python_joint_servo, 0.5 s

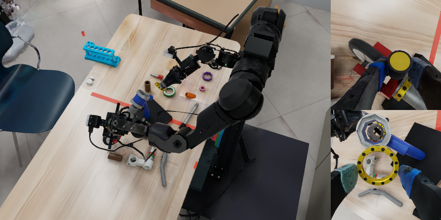R joints -6 8 -13 112 45 -12 -51, 293 1 208, 60 61 -52, 16 -73 -67, 45. L joints -40 -24 27 45 -63 4 50, 431 181 106, 48 -30 -82, 17 -89 43, 22. Camera -20 739 1240, 21 -52 -83, -93 -38 0
right.servo_j([-0.100, 0.133, -0.231, 1.953, 0.789, -0.203, -0.891])
right.gripper.move(0.045)
left.servo_j([-0.704, -0.414, 0.470, 0.786, -1.092, 0.078, 0.871])
left.gripper.move(0.022)

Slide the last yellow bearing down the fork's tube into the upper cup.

right.gripper.move(0.000)
left.servo_j([-0.669, -0.426, 0.469, 0.887, -1.088, 0.151, 0.882])
left.gripper.move(0.000)
